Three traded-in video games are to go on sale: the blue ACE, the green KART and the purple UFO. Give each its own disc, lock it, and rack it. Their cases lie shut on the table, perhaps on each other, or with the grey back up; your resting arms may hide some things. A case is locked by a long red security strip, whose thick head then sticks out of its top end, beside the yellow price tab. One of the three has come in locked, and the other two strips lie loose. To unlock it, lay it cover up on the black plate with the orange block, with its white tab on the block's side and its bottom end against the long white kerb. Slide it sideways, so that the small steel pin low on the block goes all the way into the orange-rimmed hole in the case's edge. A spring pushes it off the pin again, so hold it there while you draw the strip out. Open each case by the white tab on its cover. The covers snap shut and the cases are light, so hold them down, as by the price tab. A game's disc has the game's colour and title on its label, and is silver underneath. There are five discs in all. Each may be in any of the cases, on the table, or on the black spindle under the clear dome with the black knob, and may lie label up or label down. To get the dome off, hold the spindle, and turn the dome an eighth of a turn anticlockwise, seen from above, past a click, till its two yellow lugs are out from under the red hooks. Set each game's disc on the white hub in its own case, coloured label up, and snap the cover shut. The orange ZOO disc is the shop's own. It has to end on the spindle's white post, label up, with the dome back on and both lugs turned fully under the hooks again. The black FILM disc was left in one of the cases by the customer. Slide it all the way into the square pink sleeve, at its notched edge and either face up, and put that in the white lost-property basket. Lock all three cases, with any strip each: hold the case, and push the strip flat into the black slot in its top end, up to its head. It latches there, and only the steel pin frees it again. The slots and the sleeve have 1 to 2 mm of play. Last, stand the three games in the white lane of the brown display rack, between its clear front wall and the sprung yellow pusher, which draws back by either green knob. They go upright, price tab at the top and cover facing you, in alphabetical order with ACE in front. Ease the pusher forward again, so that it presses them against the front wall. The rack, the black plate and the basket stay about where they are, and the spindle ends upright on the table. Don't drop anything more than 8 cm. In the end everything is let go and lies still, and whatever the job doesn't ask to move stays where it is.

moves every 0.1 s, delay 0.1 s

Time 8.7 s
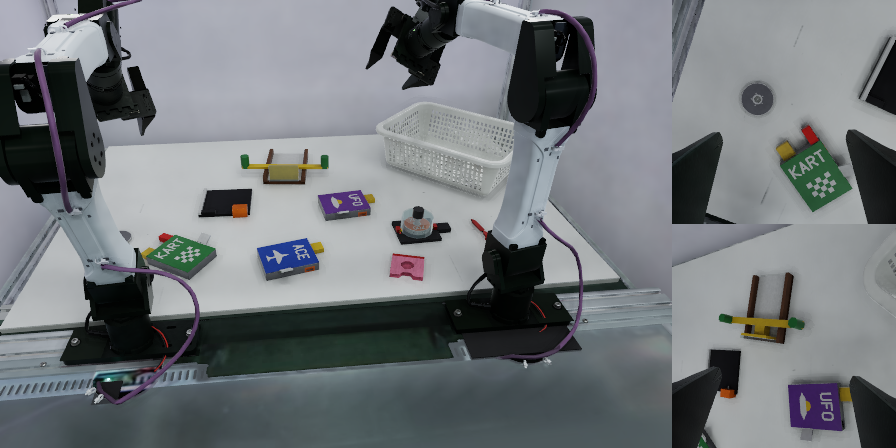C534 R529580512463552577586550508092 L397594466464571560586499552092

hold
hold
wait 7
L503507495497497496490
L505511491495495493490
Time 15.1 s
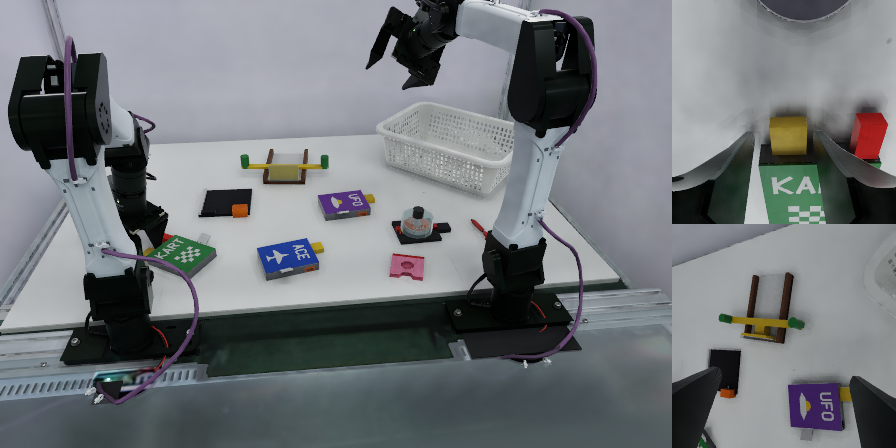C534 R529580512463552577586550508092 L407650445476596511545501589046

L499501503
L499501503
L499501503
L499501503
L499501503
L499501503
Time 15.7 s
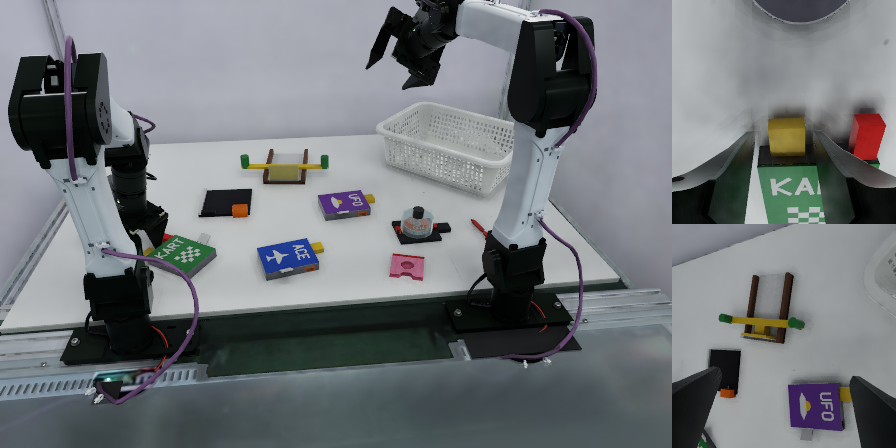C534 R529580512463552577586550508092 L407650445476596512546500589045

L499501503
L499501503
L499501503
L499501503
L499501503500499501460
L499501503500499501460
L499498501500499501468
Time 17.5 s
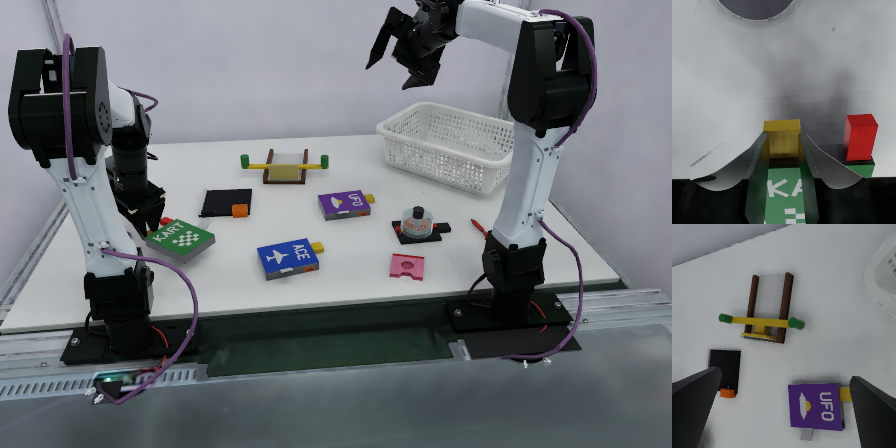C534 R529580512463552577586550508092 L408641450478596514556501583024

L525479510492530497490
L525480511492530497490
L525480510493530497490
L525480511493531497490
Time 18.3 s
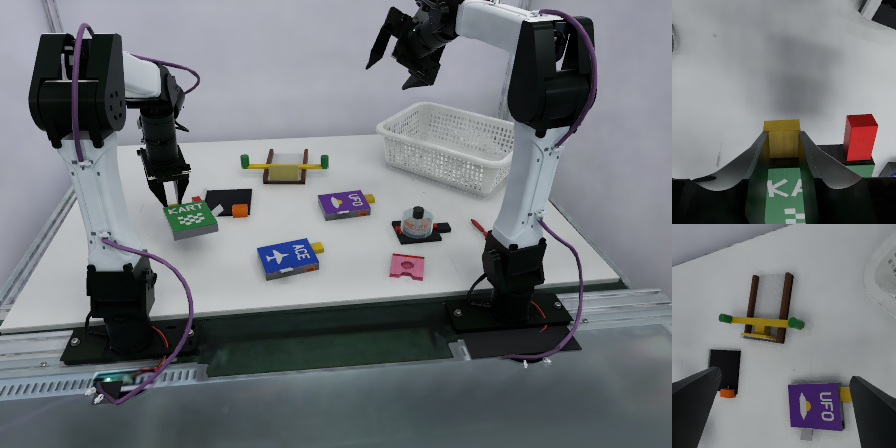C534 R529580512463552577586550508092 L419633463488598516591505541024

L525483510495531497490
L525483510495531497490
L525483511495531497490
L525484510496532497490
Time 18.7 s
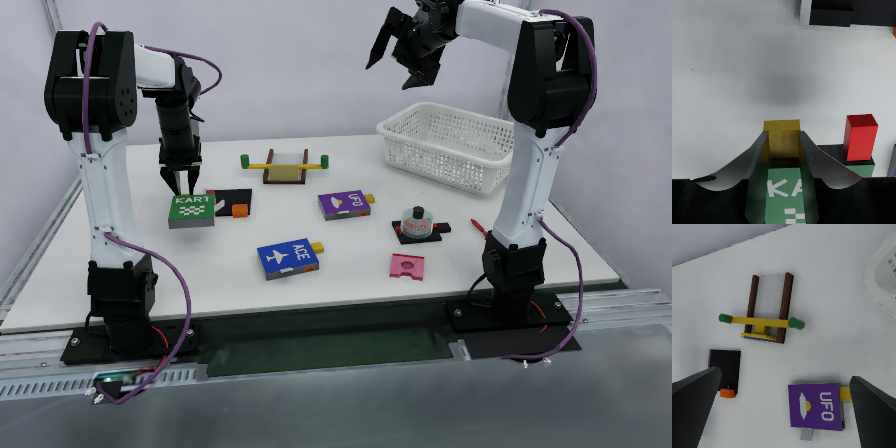C534 R529580512463552577586550508092 L425631470493598516599504514024

L525485509496532497490
L525485508496532497490
L526486509496532497490
L526486509497532497490
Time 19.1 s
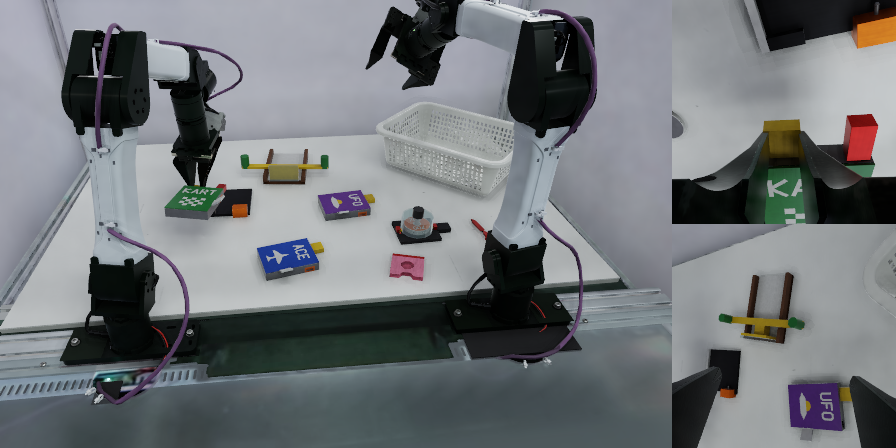C534 R529580512463552577586550508092 L430630477499599516599503486024

L526487509497532497490
L527487509497532497490
L526487509497530497490
L525488507498528497490
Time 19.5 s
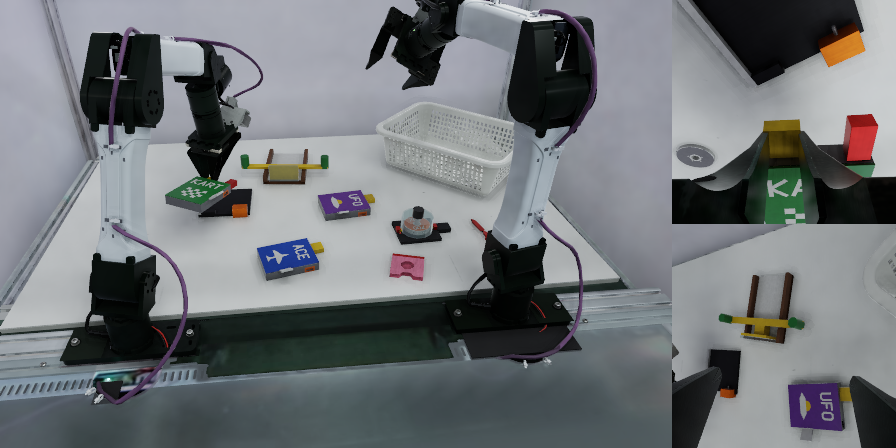C534 R529580512463552577586550508092 L436629484504599515591502459024

L522488503497524497490
L516488497497517497490
L515488496497515497490
L514489494497513497490
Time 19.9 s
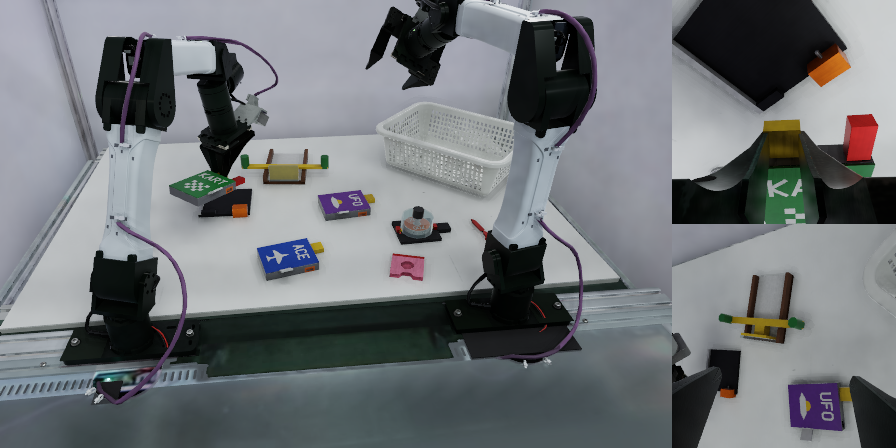C534 R529580512463552577586550508092 L441629489508599514582502442024

L515489496498513497490
L516489497498513497490
L516489496498512497490
L516489497498512497490
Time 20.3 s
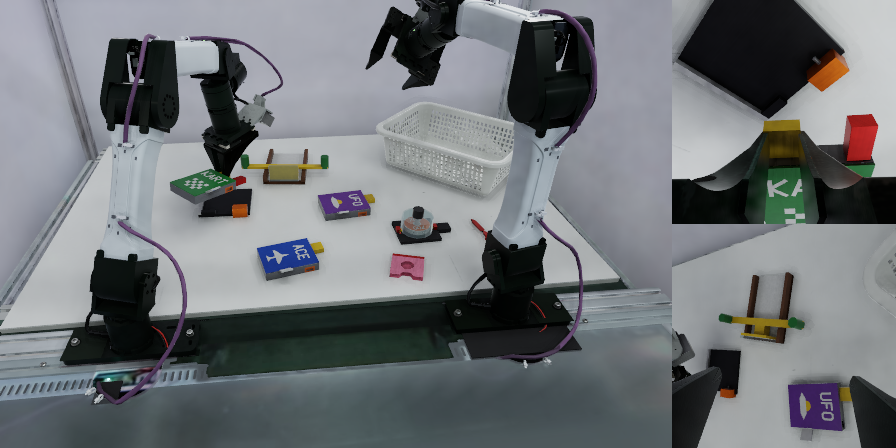C534 R529580512463552577586550508092 L442630490510599513576501435024

L514489495498510497490
L512489492497508497490
L511488490497505497490
L510488490497504497490
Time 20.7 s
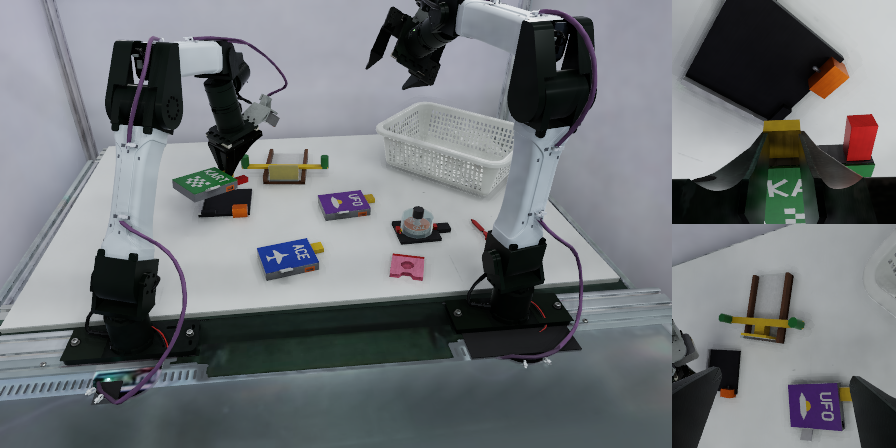C534 R529580512463552577586550508092 L444630492511599513571501430024

L510488490498503497490
L510488490498503498490
L509490491498503498490
L506490493
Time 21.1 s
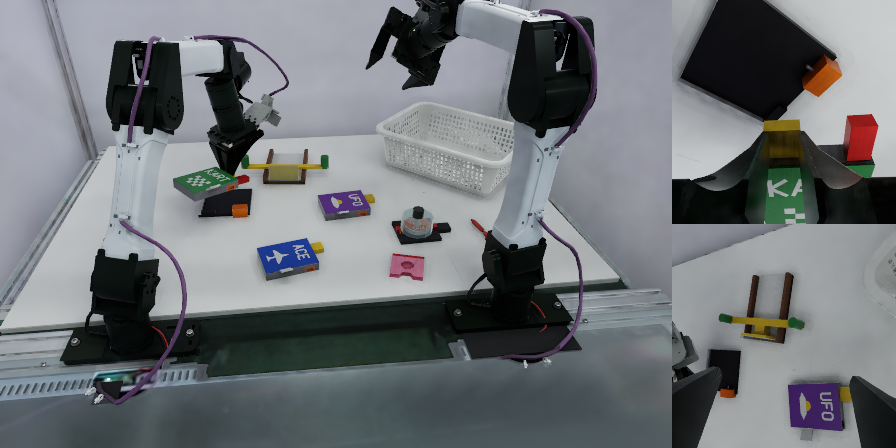C534 R529580512463552577586550508092 L445629491513599511570499428024

L502492496
L499495498
L498496499
L498496501
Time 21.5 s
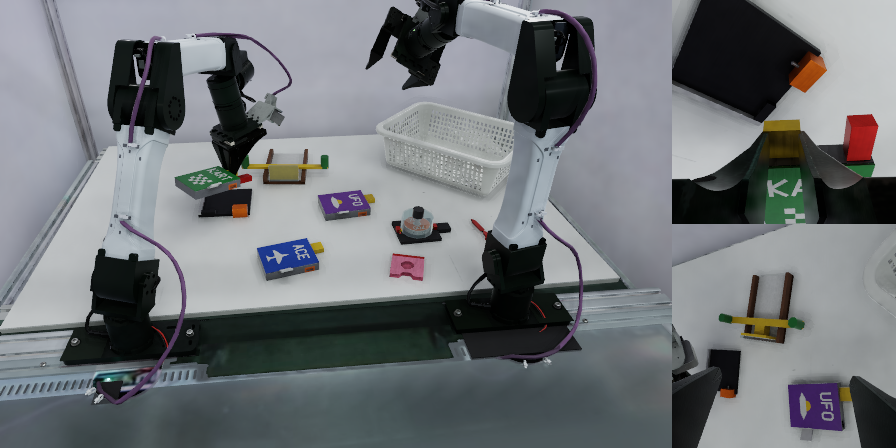C534 R529580512463552577586550508092 L447628489514599509568497427024

L498496501
L498496501
L499496501
L499497501
L499498501
hold
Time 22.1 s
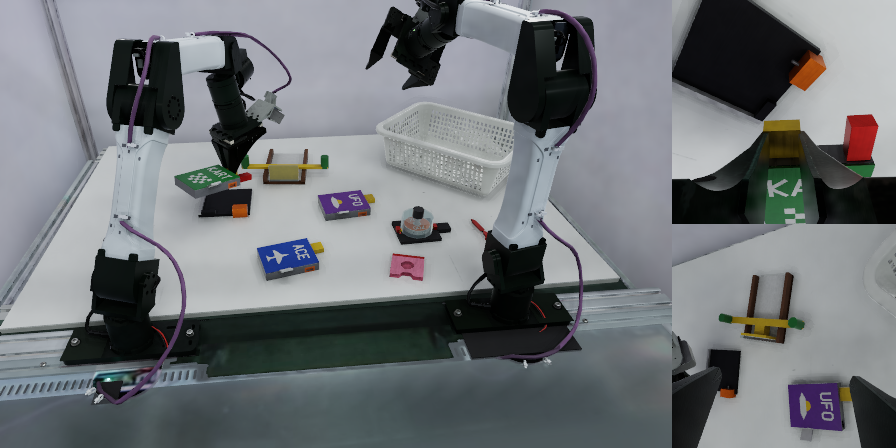C534 R529580512463552577586550508092 L447627489514599510568497427024

L499502501
L499502501
L499502501
L499502501
L499502501
L500502500
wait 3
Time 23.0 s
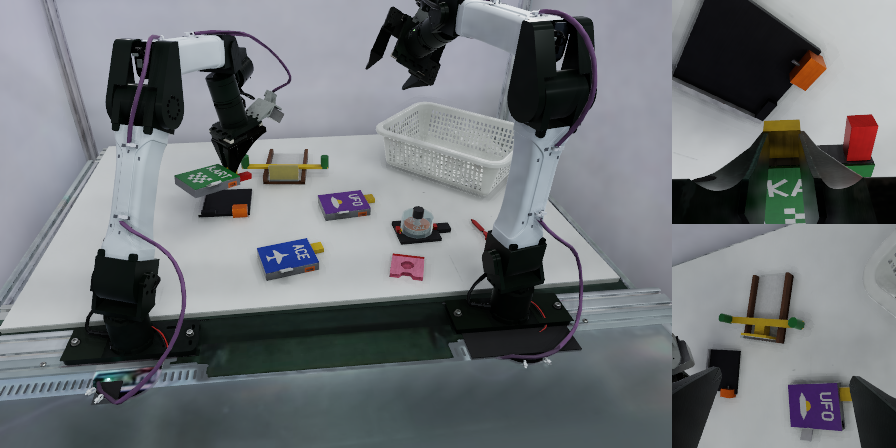C534 R529580512463552577586550508092 L447627489514598510568498427024

hold
hold
L503501503500507500490
L507502507500515499490
L513503513501522498490
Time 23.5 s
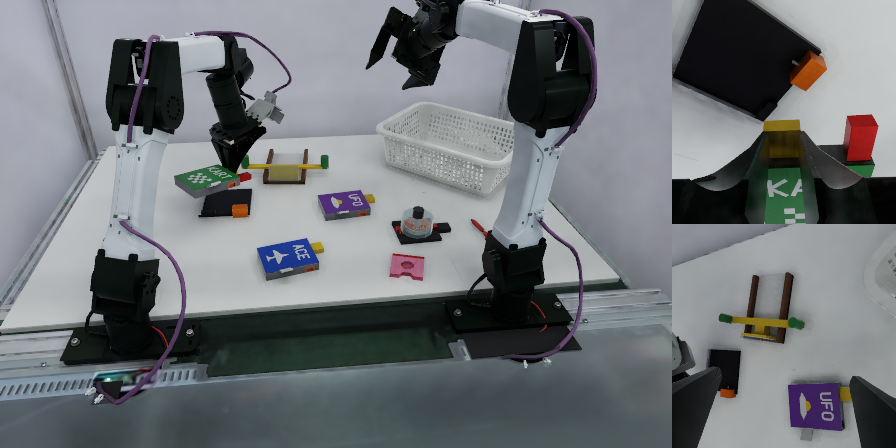C534 R529580512463552577586550508092 L447627490514598510567498426024

L518506518501527498490
L523514518499530498490
L526520515497531498490
R495500495501502498482 L527523514497532497490
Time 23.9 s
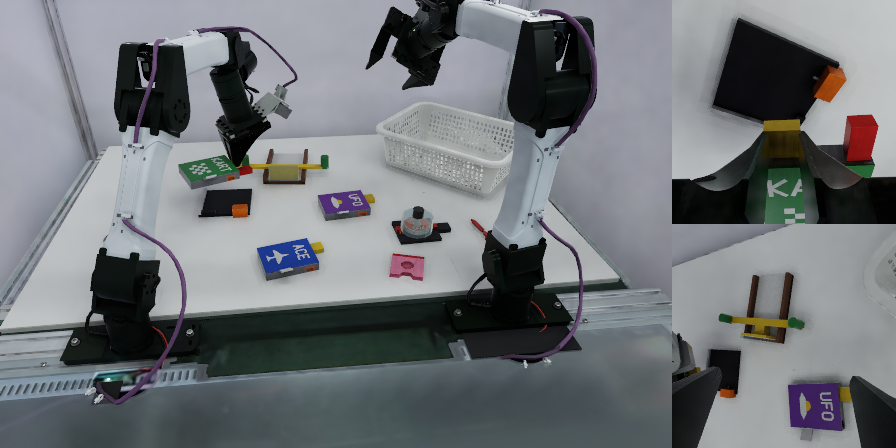C534 R529580512463552577586550508092 L450626497518597513549502413024

R490500490503503496482 L527524514498531497490
R479501482505504494469 L524527514499528497490
R471500475508505493481 L523529513500525497490
R477492481510506495487 L520527509499520497490
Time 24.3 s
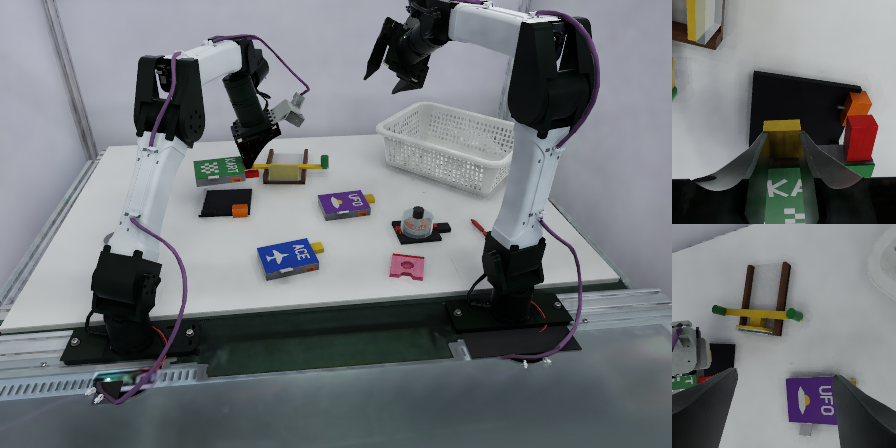C534 R523584508466555576589545508063 L456631503523597509525503403024

R480490485511507496481 L517526507499514497490
R481491488511508496482 L516524507500510497490
R478497486511508496487 L515525507500508498490
R483496489509506497500 L514523504500506498490
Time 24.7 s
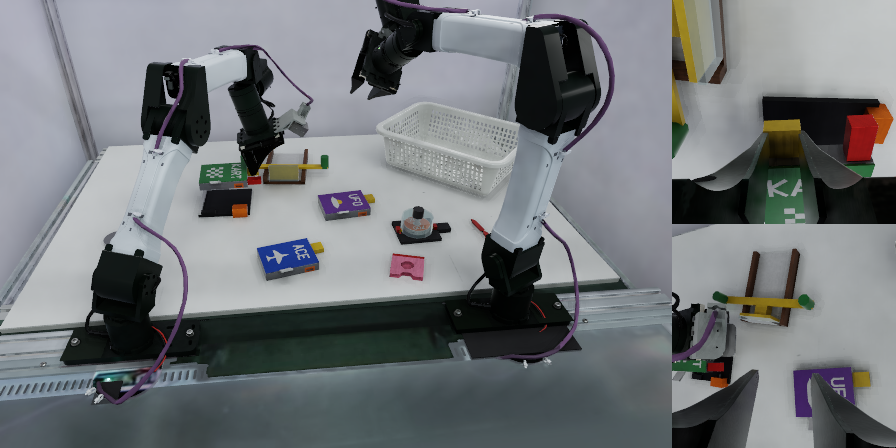C534 R513586500470553579592538510039 L458635505525597507514504401024

R482497490509505498481 L508519497496504499490
R481496493510506498482 L502512490493502500490
R475501491510507497488 L497504487492501500490
R477502491508505498500 L497503487492501500490
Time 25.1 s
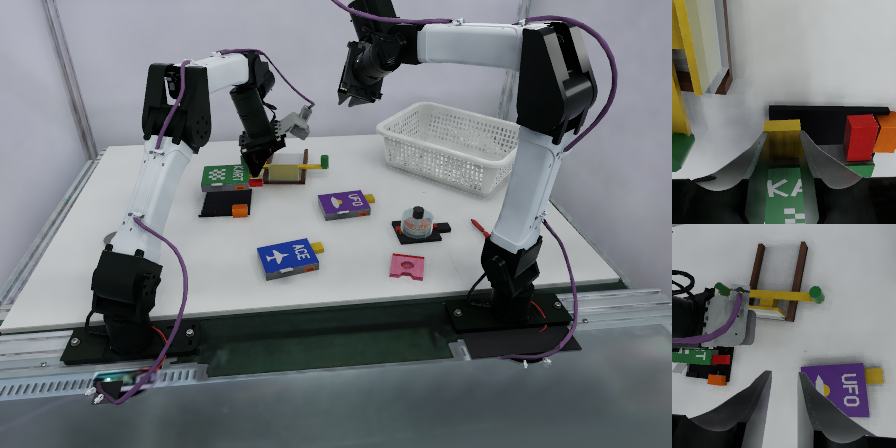C534 R505588495472550582594532513021 L459637506525596507511505401024

R475507494507505498485 L489496490494498499490
R476513497507506497485 L483490493496496499490
R470516495508506495491 L476482497498494498490
R475513495506505496500 L479481498499495498490
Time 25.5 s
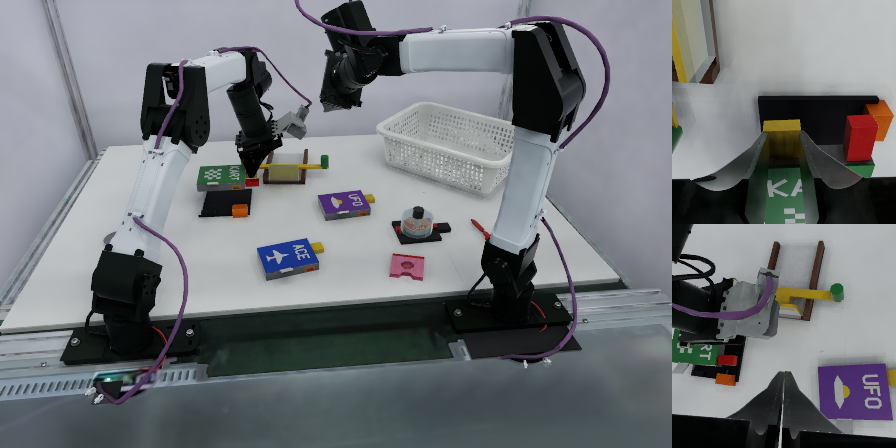C534 R495590490473546585595528515003 L456637504525597505513501401024

R473512496507505497500 L476478497500494498490
R474509500508506497500 L472475496502493498490
R468509500509506497500 L466474495502492498490
R473505500507505498500 L474479494501493498490
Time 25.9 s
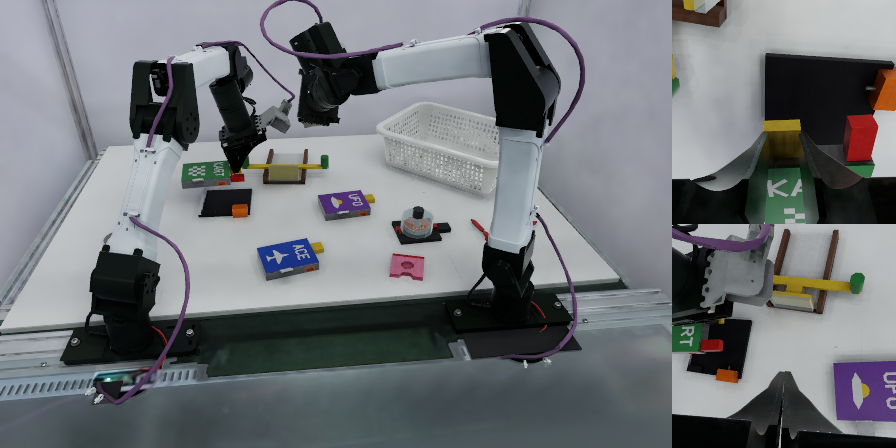C534 R486597487476544586597520516002 L446633505524597506521501402024

R469500500508504500500 L469486495500492498490
R469495504510505501500 L467494492499492498490
R462497506511505500500 L463497490498491498490
R471498506509505500500 L473494493500493498490
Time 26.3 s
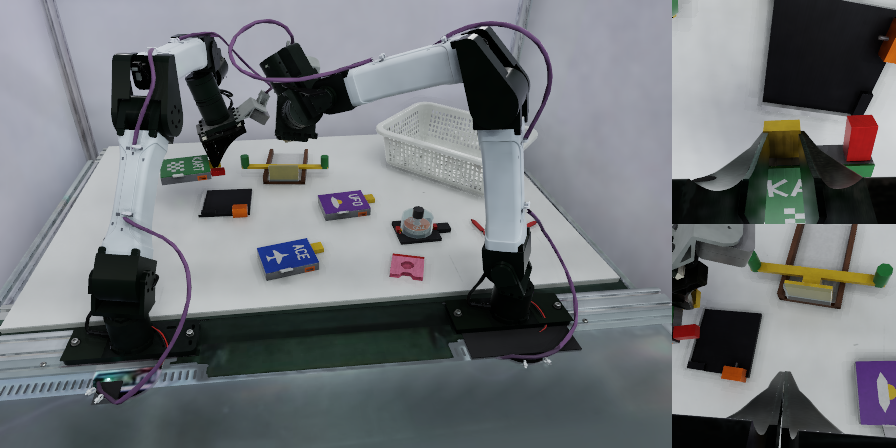C534 R475603485477542588597515518002 L435630503523597509530501405024

R469502504509503498500 L470492498502492498490
R469501505509504498500 L469494498502492498490
R462500508510504498500 L464496496502491498490
R469500506509503499500 L472497496501493498490
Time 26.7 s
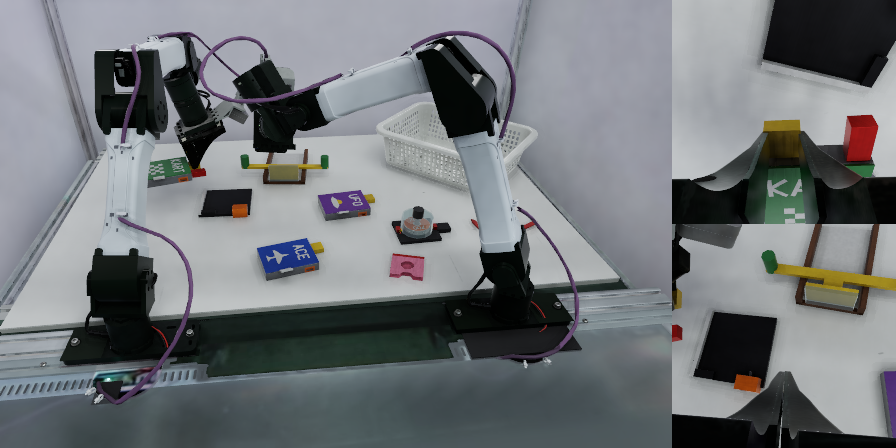C534 R465608485479538590598511518002 L423630502522597510539501408024

R470504506508503497500 L471497496501493498490
R470504508508504497500 L473497498502494498490
R464503512509504498500 L473498497502494498490
R463509510509503497500 L473499496501494498490
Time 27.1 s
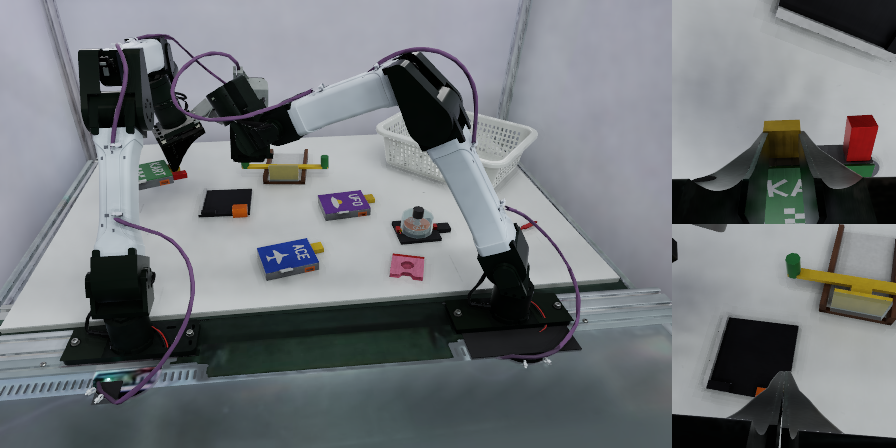C534 R454612486480534592598507519002 L412631501521597512548501412024

R464513509508503496500 L472498496501493498490
R472507509507503497500 L481497498502495498490
R473506510507503498500 L486499498501497498490
R476506510507504498500 L489499498501498498490
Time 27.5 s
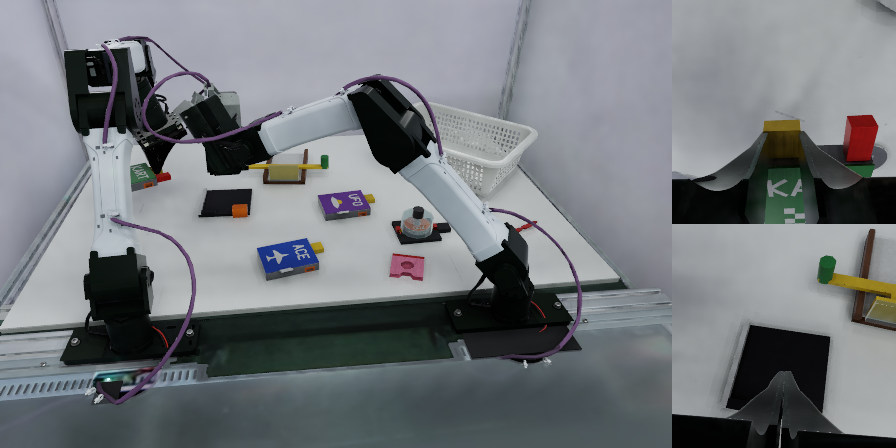C534 R442620488481531593598502520002 L402631499520597514555501416024

R480502509507504499500 L494498499
R482505509506503498500 L498498500
R485504507505503498500
R485499508505503500500 L502498500
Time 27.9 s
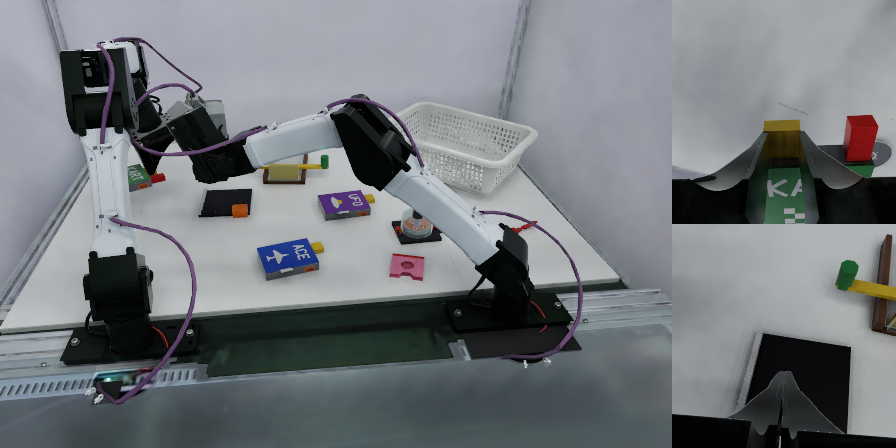C534 R435623490482527594598499519002 L400632499520597515556501417024

R488500507504503500500 L503498500
R492503505503503498500 L503498500
R494504504503503498500 L503498500
R496505503503503497500 L502498500
